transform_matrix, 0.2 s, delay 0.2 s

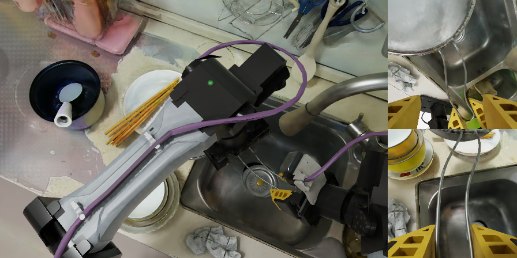R 202 -142 177, 37 67 -65, 86 -50 -3, 27. L 258 -51 238, 5 -24 -97, 60 -77 22, 56. Camera 69 22 809, 35 1 -94, 6 -100 1
right matrix: 0.343 0.864 0.369 0.202 0.548 -0.503 0.668 -0.142 0.763 -0.027 -0.646 0.177; gripper: 0.027
left matrix: 0.796 0.603 0.052 0.258 0.595 -0.766 -0.242 -0.051 -0.106 0.224 -0.969 0.238; gripper: 0.056

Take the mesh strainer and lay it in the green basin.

right matrix: 0.375 0.859 0.348 0.192 0.588 -0.511 0.626 -0.162 0.716 -0.030 -0.697 0.174; gripper: 0.000
left matrix: 0.795 0.605 0.045 0.259 0.597 -0.766 -0.238 -0.052 -0.109 0.216 -0.970 0.235; gripper: 0.057
